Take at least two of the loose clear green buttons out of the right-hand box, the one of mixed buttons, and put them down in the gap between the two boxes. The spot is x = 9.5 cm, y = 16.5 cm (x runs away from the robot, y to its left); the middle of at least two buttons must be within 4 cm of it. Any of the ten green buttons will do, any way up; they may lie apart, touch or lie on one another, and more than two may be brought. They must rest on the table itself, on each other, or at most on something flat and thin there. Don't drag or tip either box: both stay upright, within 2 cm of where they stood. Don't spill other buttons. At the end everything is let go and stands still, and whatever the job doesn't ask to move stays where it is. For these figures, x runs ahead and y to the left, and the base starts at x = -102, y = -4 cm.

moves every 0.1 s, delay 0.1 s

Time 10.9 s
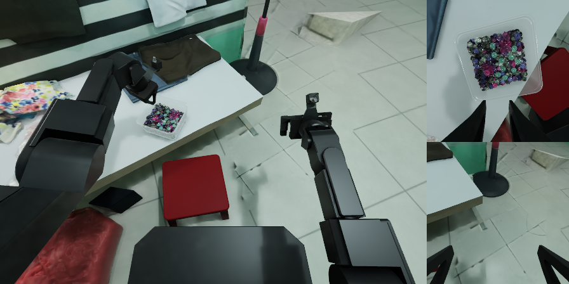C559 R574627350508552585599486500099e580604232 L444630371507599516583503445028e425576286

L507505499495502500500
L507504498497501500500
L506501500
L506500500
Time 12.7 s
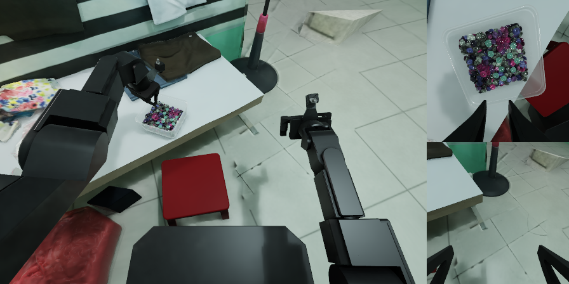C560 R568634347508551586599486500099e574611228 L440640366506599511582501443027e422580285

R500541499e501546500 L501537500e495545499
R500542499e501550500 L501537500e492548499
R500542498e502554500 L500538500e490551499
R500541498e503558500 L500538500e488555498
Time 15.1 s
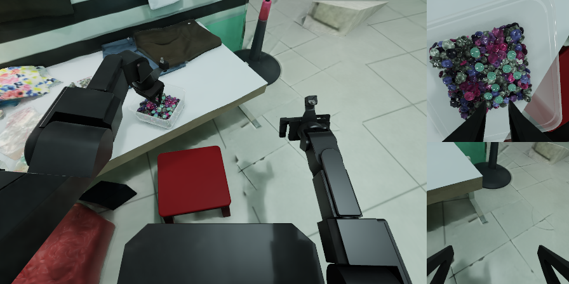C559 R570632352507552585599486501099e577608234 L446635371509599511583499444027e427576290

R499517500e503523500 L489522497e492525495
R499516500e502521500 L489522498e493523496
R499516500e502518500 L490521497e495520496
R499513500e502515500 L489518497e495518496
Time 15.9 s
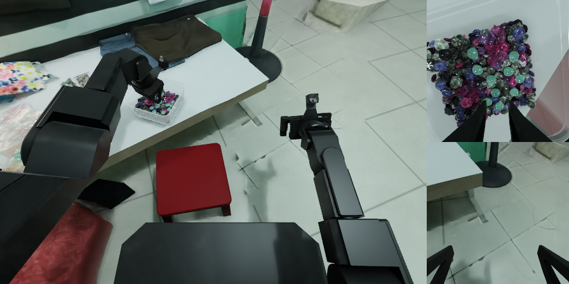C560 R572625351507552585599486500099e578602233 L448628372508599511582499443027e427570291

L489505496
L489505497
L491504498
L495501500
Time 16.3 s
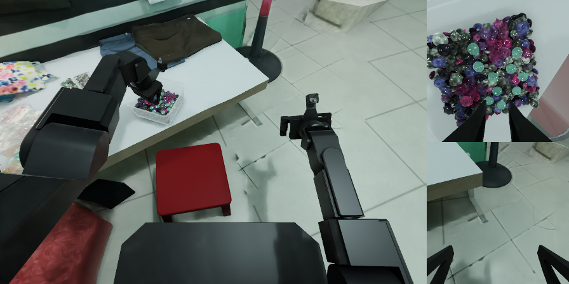C560 R572625351507552585599486500099e578602233 L445629371507599511583500444027e426570290

hold
hold
hold
hold
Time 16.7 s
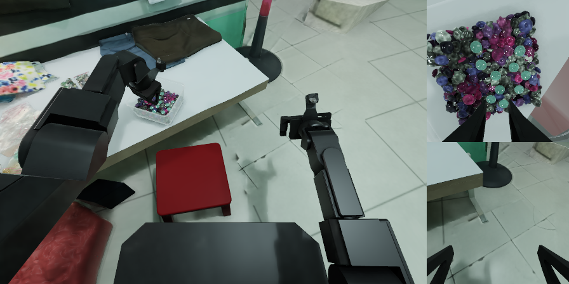C560 R572624351507552585599486500099e579602233 L445629371507599511583500444027e426570290

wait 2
L503507502
L506512504
L507514501499501500500
L507511501
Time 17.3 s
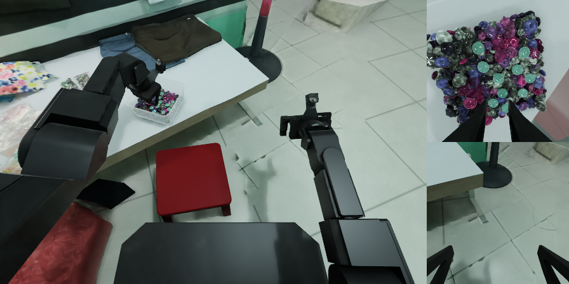C560 R572624352507552585599486500099e579602233 L444632371507599512583501444027e426570290

L508504503
L509500503
L510498504
L510498503
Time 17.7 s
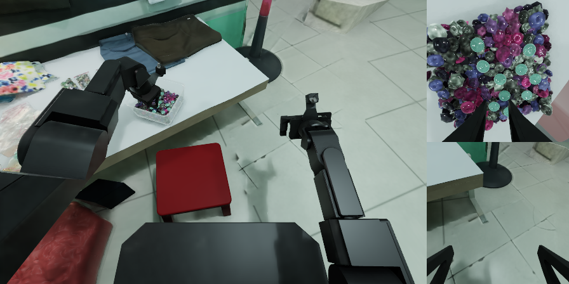C560 R572624352507552585599486500099e579602233 L444633371506599512583501444027e426569291

L510499503
L510499503
L509499503
L506500501
L502501500
hold
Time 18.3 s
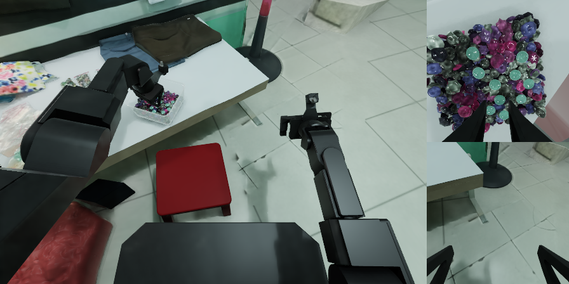C560 R572624352507552585599486500099e579602233 L446633372507599512582501443027e427569292

hold
L500502500
L500502500
hold
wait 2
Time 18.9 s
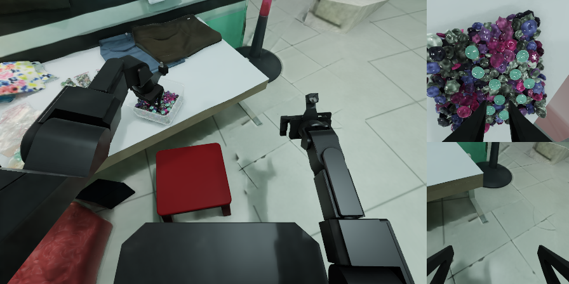C560 R572624352507552585599486500099e579602233 L446633372507599511582501443027e427569292

L503501502
L505502502
L505503501
L502504500
L499506500
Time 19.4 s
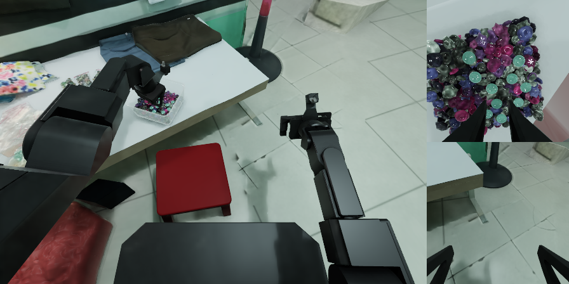C560 R572624352507552585599486500099e579602233 L448633372508599512582500443027e428568293

L498506500
L499505499
L500504499
L500503500
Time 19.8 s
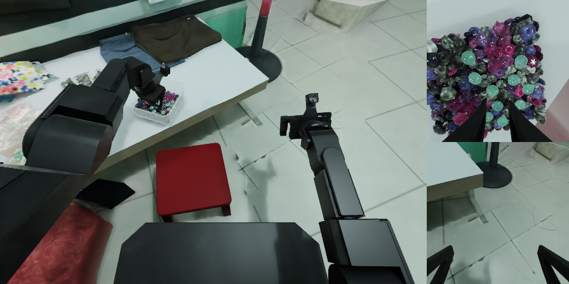C560 R572624352507552585599486500099e579602233 L447635372507599512582501443027e428568293

L500503499
L499502500499500500483
L500502500500501500483
L500501500500500500492
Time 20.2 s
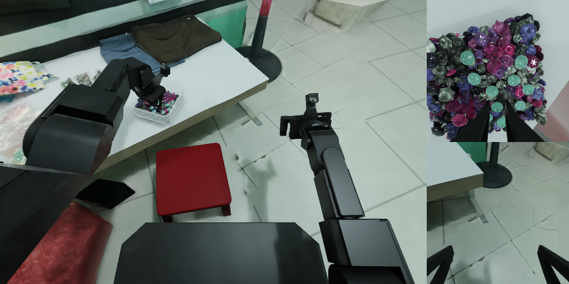C560 R572624352507552585599486500099e579602233 L447635373507599511582500443013e429568293

hold
L500502499
hold
L500499500
L500496500
L501491500
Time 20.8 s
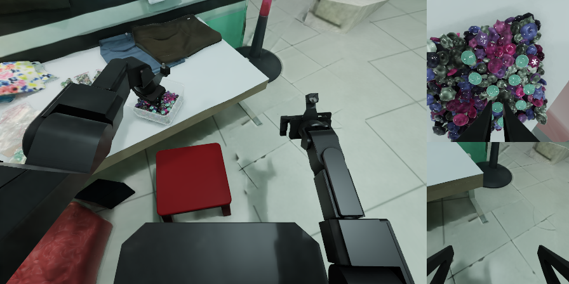C560 R572624352507552585599486500099e579602233 L447634372506599511582501443013e429568293

L500488500
L499487500
L497485500
L497491500
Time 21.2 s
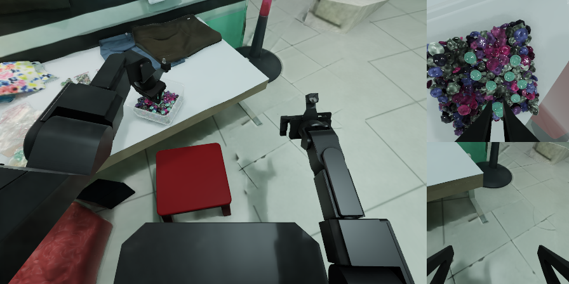C560 R572624352507552585599486500099e579602233 L449628373507599510582501442013e428569292

L497498500
L495503498
L495503497
L495503497
L495503498
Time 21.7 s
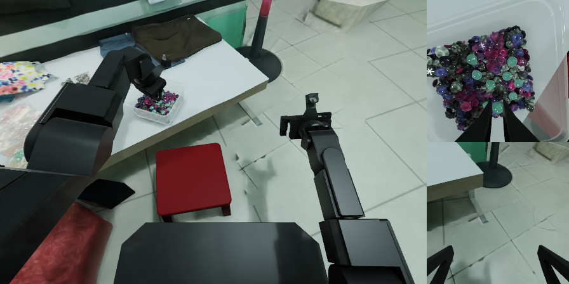C560 R572624352507552585599486500099e579602233 L449628373507599511582500442013e428569292

L494502500
L495501500
L497501500
hold
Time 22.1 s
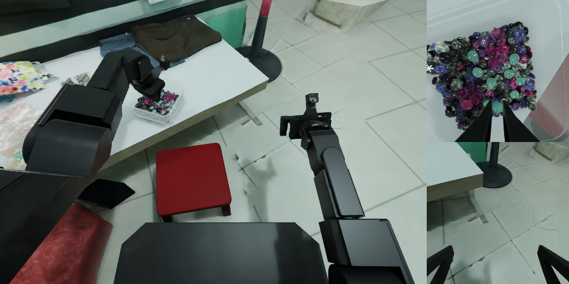C560 R572624352507552585599486500099e579602233 L448628372507599511582501443013e428569291

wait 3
L500498500
L500495500
L497486500
L495481500
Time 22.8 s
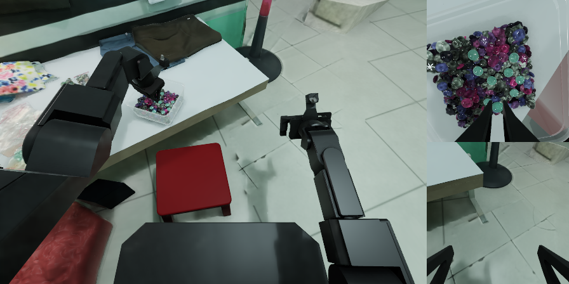C560 R572624352507552585599486500099e579602233 L448625372507599510582500443013e427570291

L486480498502497500500
L480482495501494500500
L470490491501486501500
L464496490501480501500
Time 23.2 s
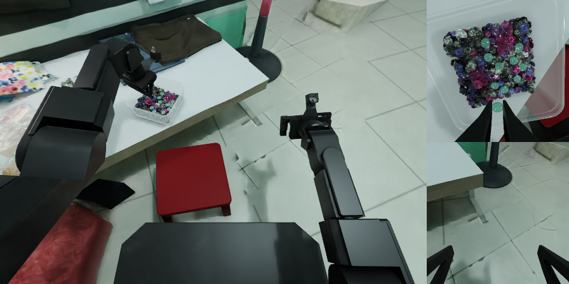C560 R572624352507552585599486500099e579602233 L440618370506599511588500453013e423572287

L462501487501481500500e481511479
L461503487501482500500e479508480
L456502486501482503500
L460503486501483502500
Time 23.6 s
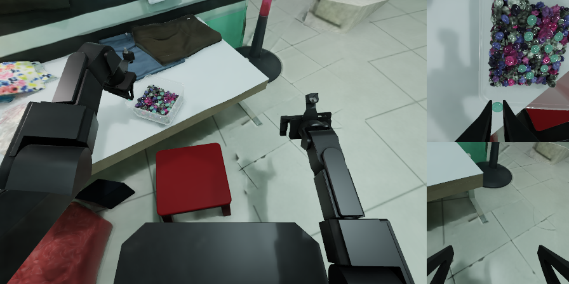C560 R572624352507552585599486500099e579602233 L424619365503599513598499480013e417575280

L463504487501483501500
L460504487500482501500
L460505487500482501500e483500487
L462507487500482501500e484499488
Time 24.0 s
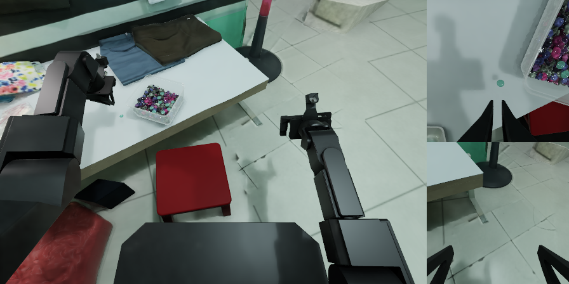C560 R572624352507552585599486500099e579602233 L409620360500599514600499507010e412577274

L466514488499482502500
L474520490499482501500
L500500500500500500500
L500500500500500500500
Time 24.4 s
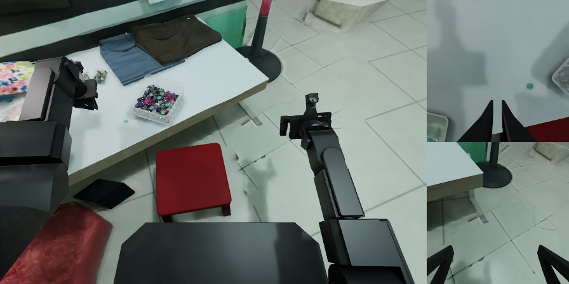C560 R572624352507552585599486500099e579602233 L399623357497599513597500524010e409577272

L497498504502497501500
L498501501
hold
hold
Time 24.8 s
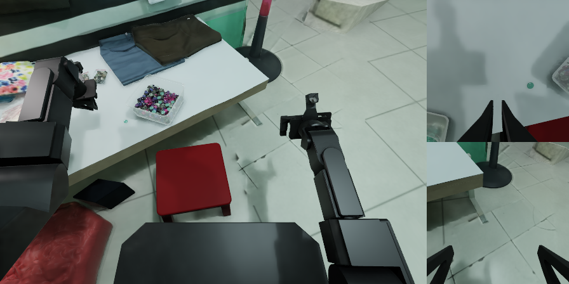C560 R572624352507552585599486500099e579602233 L399622358496599515597500526010e409577271

L502501501501502500517
L504502501501505500517
L507505500502510500510
L510507499503513500500
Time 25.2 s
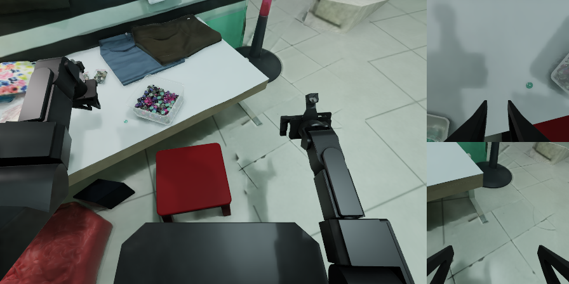C560 R572624352507552585599486500099e579602233 L400622359498598517598498519026e408577271

L510508496503515501500
L512507498504517501500e488498491
L511506499504517501500e487496493
L508507497503518502500
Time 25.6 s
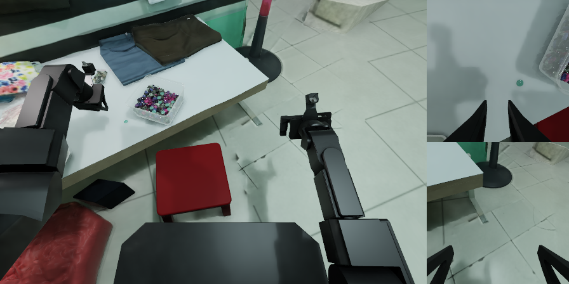C560 R572624352507552585599486500099e579602233 L405625358503597523600498495026e406577268

L511508497503517500500
L512510496503517501500
L512511496503516500500
L510511496502516500500
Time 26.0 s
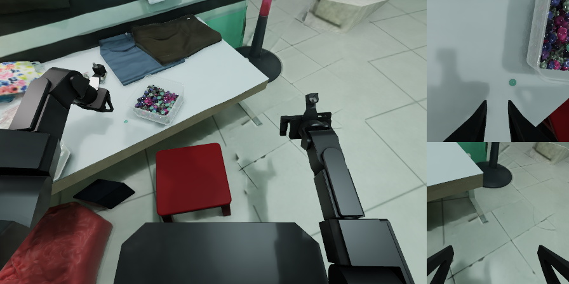C560 R572624352507552585599486500099e579602233 L410625359510595528596499471026e403575267

L508513496502517500500
L507513498502517501500
L505513500501512501500
L504511504501509501500
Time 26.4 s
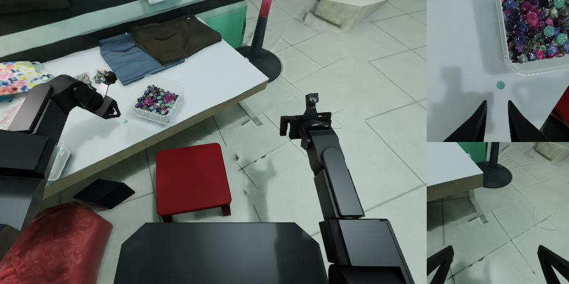C560 R572624352507552585599486500099e579602233 L415630358518594529586500449026e401573268

L505515504500505501500
L504519504
L506517503
L508513503
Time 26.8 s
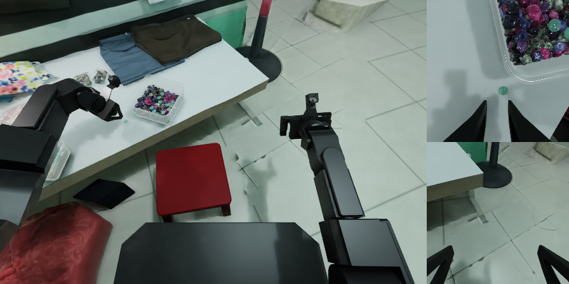C560 R572624352507552585599486500099e579602233 L413635359517594529585501447026e401571270

L511507504
L511504503
L509502503
L509502503
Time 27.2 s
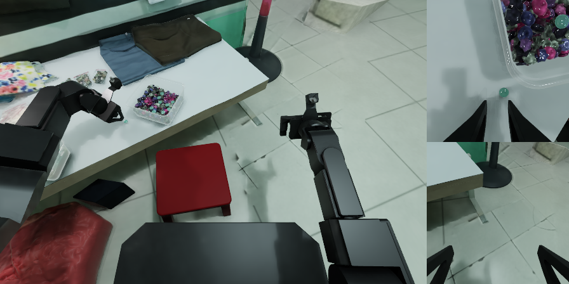C560 R572624352507552585599486500099e579602233 L414636359517594529585501447026e402571271

L509502503
L509502503
L507503502
L504502501
L500502500
